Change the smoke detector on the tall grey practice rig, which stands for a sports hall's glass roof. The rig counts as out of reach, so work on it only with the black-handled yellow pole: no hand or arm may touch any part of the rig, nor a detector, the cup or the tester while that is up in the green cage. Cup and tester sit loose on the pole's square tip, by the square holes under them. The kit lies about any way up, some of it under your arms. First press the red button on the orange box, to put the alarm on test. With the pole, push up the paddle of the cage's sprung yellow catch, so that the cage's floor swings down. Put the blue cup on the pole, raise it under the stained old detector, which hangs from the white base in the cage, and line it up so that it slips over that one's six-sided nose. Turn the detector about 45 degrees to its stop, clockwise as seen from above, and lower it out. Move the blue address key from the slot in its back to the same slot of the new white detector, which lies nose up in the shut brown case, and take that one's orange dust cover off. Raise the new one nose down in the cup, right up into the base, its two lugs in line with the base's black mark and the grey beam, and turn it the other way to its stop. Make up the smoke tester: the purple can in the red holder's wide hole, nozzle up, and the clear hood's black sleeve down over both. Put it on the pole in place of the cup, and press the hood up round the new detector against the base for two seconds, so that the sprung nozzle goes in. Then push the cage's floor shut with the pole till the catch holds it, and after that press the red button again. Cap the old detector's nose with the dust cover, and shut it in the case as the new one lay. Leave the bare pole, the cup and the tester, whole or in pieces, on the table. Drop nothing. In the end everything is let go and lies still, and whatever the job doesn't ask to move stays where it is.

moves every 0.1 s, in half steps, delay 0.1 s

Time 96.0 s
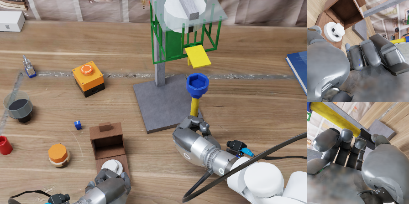C554 R526693380514520597599505484018e615629275 L470704349479533592597493524068e388638239

L508510502505508509500
L512512500505508509500
L511512503506508510500
L509510499504506507500
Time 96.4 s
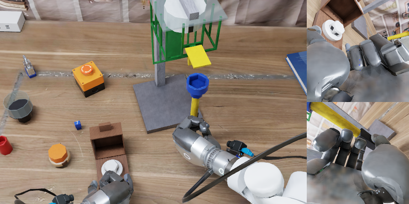C554 R526693380514520597599505484018e615629275 L472706349482527595598498519068e389639241

L503506498
hold
hold
hold
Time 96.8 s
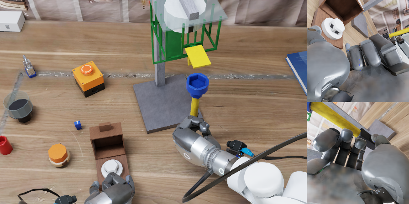C554 R526693380514520597599505484018e615629275 L473707349483526595599500517068e389640242

L501502509
L500506519500502500500
L499508524
L496510524
L496508521
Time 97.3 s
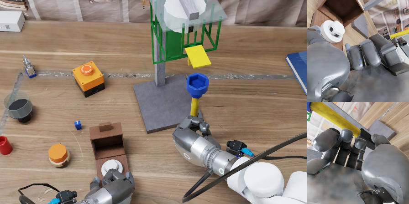C554 R526693380514520597599505484018e615629275 L473708353485526595599500516068e390641244

L497506518
L498504515
L499506514
L498506513
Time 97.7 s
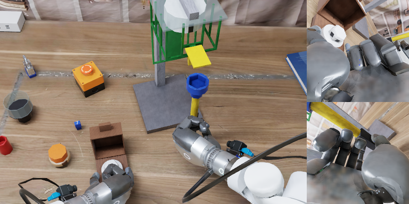C554 R526693380514520597599505484018e615629275 L472709356484526595599500516068e390643246

L497506514
L497504511
L500502504
hold
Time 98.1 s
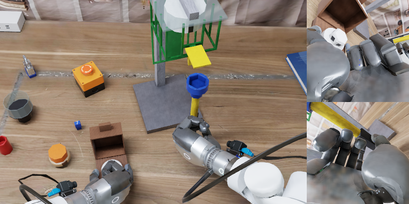C554 R526693380514520597599505484018e615629275 L472710359484526595599500516068e391643248

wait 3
L500504500500502500492
L500508500500502500492
L498506501500500500470
L500502500500500500473
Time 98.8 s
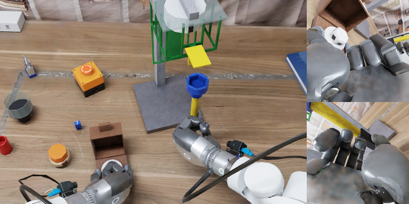C554 R526693380514520597599505484018e615629275 L472711359485526595599500515058e391644248

L500500500500500500483
L500500500500500500483
L500500500500500500483
L500484500
L500468500
L499466503
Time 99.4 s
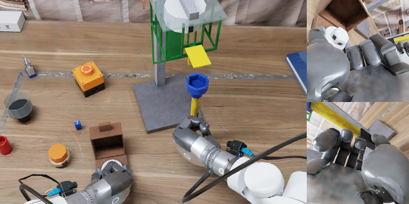C554 R526693380514520597599505484018e615629275 L472709358485527595599500516054e391643248

L499478503
L499478498
L501470497
L501474502
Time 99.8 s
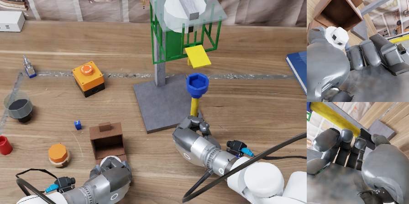C554 R526693380514520597599505484018e615629275 L472705359485527595599500516054e389642248

L501484502
L502482499489492490490
L504472500478484483490
L504460507477482481490
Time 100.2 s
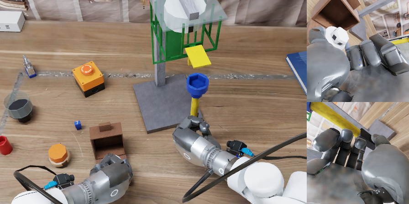C554 R526693380514520597599505484018e615629275 L472702358483534592598496520054e389641248

L503456512478482480490
L501456513478482480490
L500458512478482480490e512514519
L499458514478482480490e511514521
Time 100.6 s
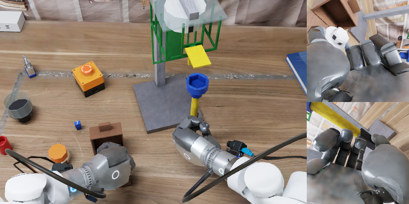C554 R526693380514520597599505484018e615629275 L474696357478555581593487534054e392645250

L497462514478480483490
L497464514478480483490
L498464513477482481490
L497466514476482480490
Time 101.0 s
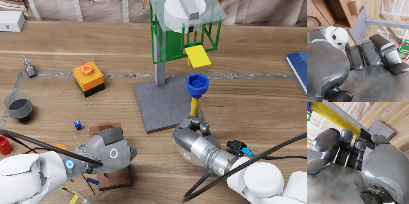C554 R526693380514520597599505484018e615629275 L475689358478573565585482549054e396649254

L495466515477482481490
L494468513477484481490
L496468512476484480490
L494470513474484481490
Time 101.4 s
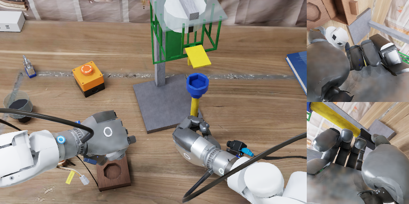C554 R526693380514520597599505484018e615629275 L476683358484587547576480562054e398651260

L497470511473484479490
L498470513475484478490
L497472511475486478490
L496472509473488479490
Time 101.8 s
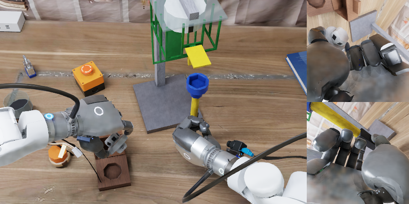C554 R526693380514520597599505484018e615629275 L477677359496596527566482573054e399650265

L496470509473488479490
L497470511475488478490
L499472510474490476490
L498474508473490475490
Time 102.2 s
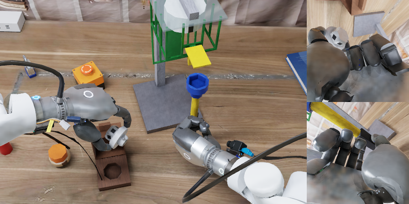C554 R526693380514520597599505484018e615629275 L478671359512599507558488581054e399650269

L498474508474490476490
L498474508474492476490
L500470507474492474490
L500472507474492474490
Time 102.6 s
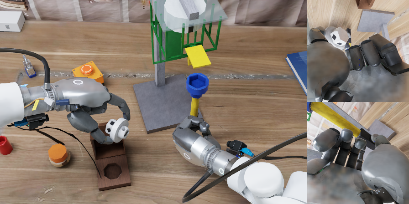C554 R526693380514520597599505484018e615629275 L479665360530595488552494585054e400650272

L500474507474494474490
L500474507476494473490
L501474506475494471490
R478494488500490500490 L500474504475496471490e502502503
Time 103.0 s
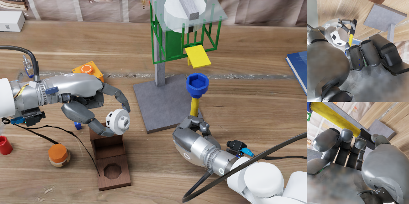C554 R526693380514520597599505484018e615629276 L480659360550582473548500588054e402651273

R458490477500478500490 L500474504477496470490e502500503
R448486473500472500490 L501476506478496471490
R451486474502474499490 L502476503478498469490
R452484476503474501490 L504476502480500468490
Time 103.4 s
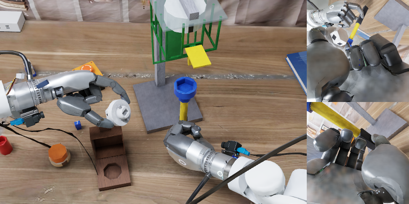C554 R519692376502521598600505497018e616628276 L480653361565566463546504589054e403652274

R450484472501474502490 L505476504480498468490
R462488481500480500490 L504474502480498468490
R471490487500486500490 L503476501482500467490e513510494
R474492488500486500490 L503478501482500467490e514510496
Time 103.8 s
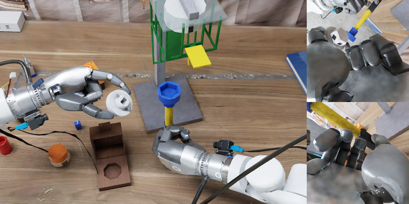C554 R509689371484520597599505516018e616627277 L481645361580539455547505588054e408656273

R473494486500486500490 L506482501482500467490
R474494488502488499490 L507480500483500466490
R474492488500488500490 L506480501483500466490
R474494485500486500490 L504478500483502466490
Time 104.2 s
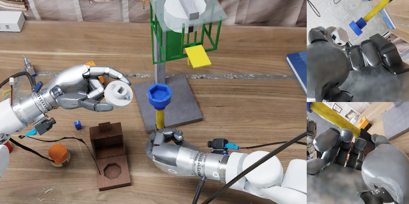C554 R504688368475520595597504525018e615627279 L482640362587512452548503588054e413659272

R475494487500486500490 L506478499483502466490
R474494488500488500490 L508478498483500466490
R474492488500488500490 L508478498482500464490
R474492488500486500490 L515488493487502475490e522512482
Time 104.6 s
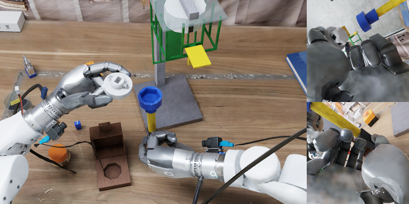C554 R499686365466520592594505534018e614627281 L483634362586484452549500587054e420662270

R474494488500486500490 L523500488492502486490e513508483
R474494488501488502490 L517502489496500493490
R474492488501488502490 L507500493
R475494487500488500490 L501498497
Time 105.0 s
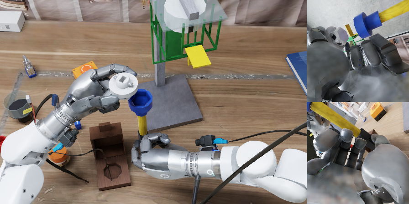C554 R494685363457520588590505542018e613627283 L486633361584473452550500587054e424664267

R478492490502488499490
R483494492502492499490
R490494495500496500490
R491490496500496500490
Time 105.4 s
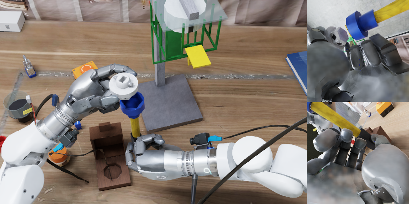C554 R490684361452520585587504548018e612627285 L487633361584473452549500587054e424664267

R490486495
R490484495500496500490
R491484496
R496488500500498500490
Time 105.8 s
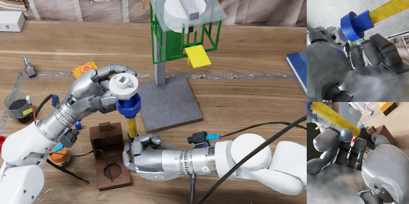C554 R489682360450520584586504550018e612626286 L487633361584473452549500587054e424664267

R497494499
hold
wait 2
L502506496
L506514494502496499490
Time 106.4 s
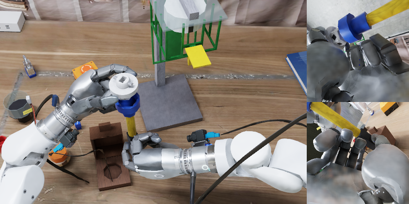C554 R488681360449520584586504551018e612626286 L487633360584473453549500587054e424664267

L507520496
L504522500
L501520502
L501518502
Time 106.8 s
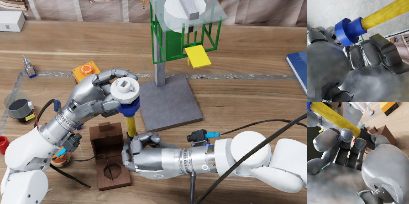C554 R488681360449520584586504551018e612626286 L487636360584472454548499588054e426665266

L503516501
L503516501
L503512501
L501506502
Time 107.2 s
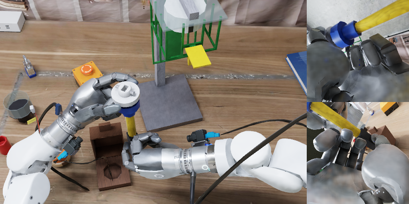C554 R488681360449520584586504551018e612626286 L487639360584472454548499588054e427665266

hold
hold
hold
L503502501500502500523
L503502501500502500523
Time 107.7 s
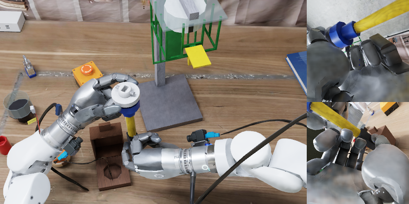C554 R488681360449520584586504551018e612626286 L487639360584472454548499588055e427665267

L500500500500500500514
hold
hold
hold
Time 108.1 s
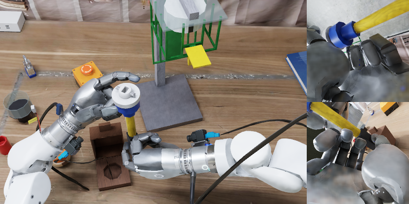C554 R488681360449520584586504551018e612626286 L487639360584472453548499588071e427665267

L480508510
L462512521
L451516530
L449514532
L464510525e477488528
